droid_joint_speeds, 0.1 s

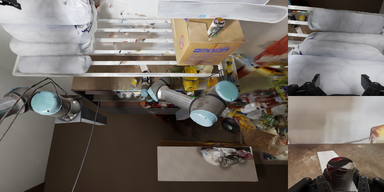R joints 133 42 35 -224 -134 -155, 484 -82 43, 91 -11 -40, -11 -99 1, 53. L joints 73 -127 112 -104 -82 -16, 374 522 991, 49 0 -87, -1 100 -1, 88. Camera -190 -20 1434, 28 -2 -96, -7 -100 0

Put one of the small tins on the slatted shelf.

[0.04, 0.00, 0.00, -0.06, -0.07, -0.02, 0.86, 0.00, 0.00, 0.00, 0.00, 0.00, 0.00, 0.00]
